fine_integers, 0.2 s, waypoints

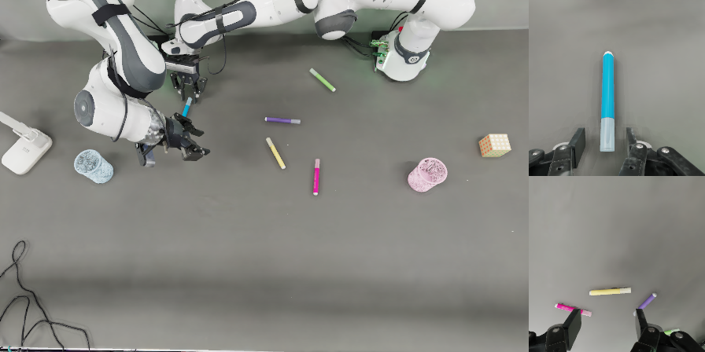R 423 -177 229, -20 48 -85, -93 -37 1, 58. L 131 -300 18, 56 -15 -82, -22 -98 3, 45. Camera 832 34 1057, -34 -4 -94, -1 100 -4
42344,-17724,22943,-22825,15628,6589,5822,13080,-30008,1787,28953,-3067,9126,4479

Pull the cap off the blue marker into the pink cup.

42297,-17809,22909,-22811,15688,6664,5861,13022,-30139,1732,28922,-3074,9104,4489
